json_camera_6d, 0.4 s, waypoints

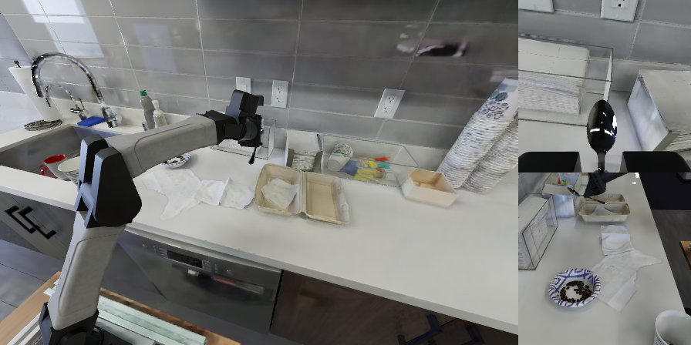R -11 -103 671, 26 -18 95, 96 9 -25, 5. Camera 482, 3 -80 -61
{"arm": {"position": [-0.011, -0.103, 0.671], "rotation": [0.046, -0.979, -0.198, 0.965, 0.095, -0.245], "gripper": 0.005}}

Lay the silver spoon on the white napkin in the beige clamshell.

{"arm": {"position": [0.073, -0.008, 0.626], "rotation": [0.088, -0.996, -0.025, 0.973, 0.091, -0.214], "gripper": 0.000}}
